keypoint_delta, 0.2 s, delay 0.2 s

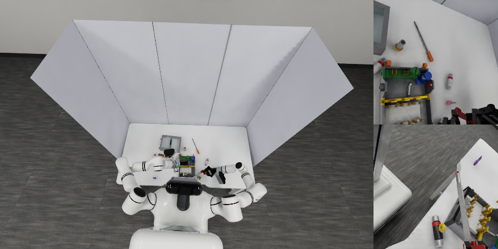R 166 1391 348, -70 71 7, -45 -52 72, 15. L 22 1270 386, 56 78 27, 82 -57 -8, 27. Camera 1504, 1 87 50, 100 -1 0

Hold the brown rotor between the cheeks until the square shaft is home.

R500500500494493509506507490 L477504508446503576448507528
